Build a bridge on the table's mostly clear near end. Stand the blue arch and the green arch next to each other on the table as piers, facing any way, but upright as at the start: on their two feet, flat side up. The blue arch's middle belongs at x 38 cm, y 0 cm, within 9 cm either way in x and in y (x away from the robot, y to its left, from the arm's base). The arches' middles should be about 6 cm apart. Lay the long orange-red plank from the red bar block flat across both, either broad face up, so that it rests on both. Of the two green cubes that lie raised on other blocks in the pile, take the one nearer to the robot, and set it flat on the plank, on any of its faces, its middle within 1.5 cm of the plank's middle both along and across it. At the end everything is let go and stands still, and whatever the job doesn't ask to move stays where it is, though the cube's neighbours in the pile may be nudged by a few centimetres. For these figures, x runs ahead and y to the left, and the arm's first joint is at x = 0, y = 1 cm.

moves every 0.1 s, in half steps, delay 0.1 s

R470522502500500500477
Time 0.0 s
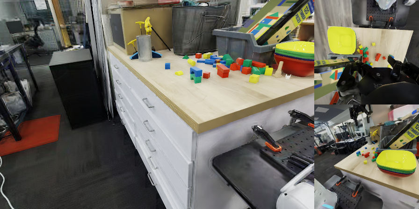C529 R614497437497600496410496457088e629428320

R443542504500502500477
R404570509502504499479
R373590513502506499489
R359602513502508499500
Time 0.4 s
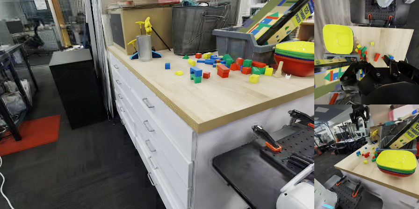C529 R604505437498600496410497457064e627428323

R357606512502510501500
R359604513504510501500
R363602514504510501500
R362600516504510501500
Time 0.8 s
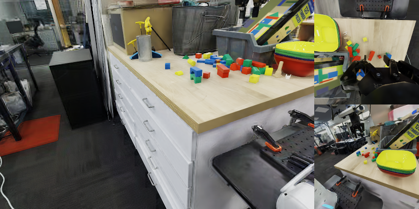C529 R582521439500600498409499459064e622427330

R360600516502512501500
R360602517502512501500
R358602517502512501500
R358604521501510502500
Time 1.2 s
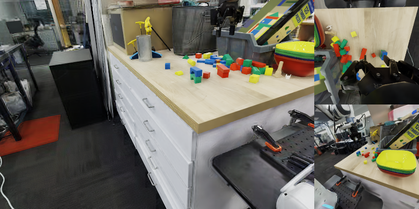C529 R562536439501600499407501463064e614428341

R358602523501510502500
R384602525499508502500
R407604525499508502500
R443572523
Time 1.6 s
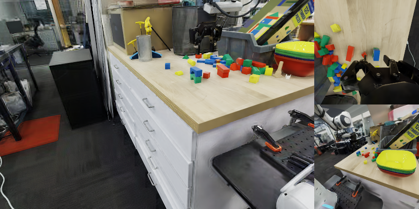C529 R545552440501600500406501466064e606431352

R469540522
R482510518
R487492515
R490488512
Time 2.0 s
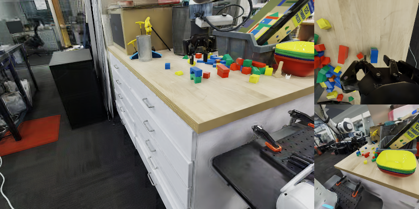C529 R542558441501600499406500467064e601433357

R491492508
R497498503
hold
R501504498
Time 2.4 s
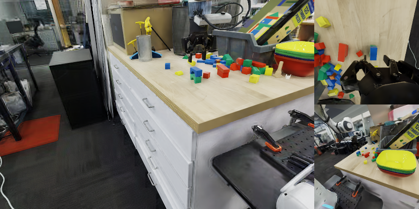C529 R541557443500600500405500468064e601433357

R501504498
R501504498
hold
hold
hold
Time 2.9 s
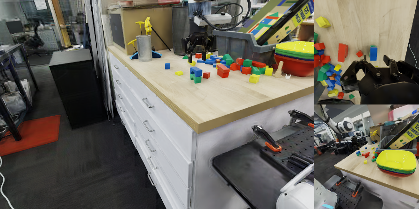C529 R541557443500600500405500468064e601434358

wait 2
R498518501500498500500
R497534503
R496540505
R496542505
R498540506
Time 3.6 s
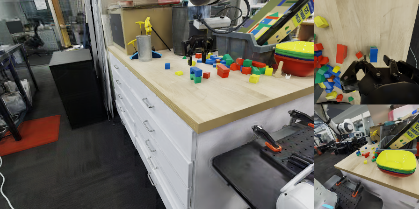C529 R541562442501600499405500468064e600435360

R498534506
R499524504
R501520504
R501518504
